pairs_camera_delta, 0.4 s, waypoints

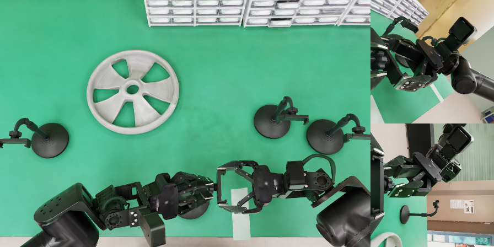R 78 147 741, -99 5 10, 0 -92 39, 74. L 48 148 734, 94 -11 32, 1 95 32, 29. Camera 947, -1 -36 -93

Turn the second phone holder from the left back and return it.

R: position x=+0 y=-1 z=+0 rotation rx=+0.0 ry=+0.0 rz=+0.1 grip=+12 | L: position x=-1 y=-1 z=+0 grip=+10
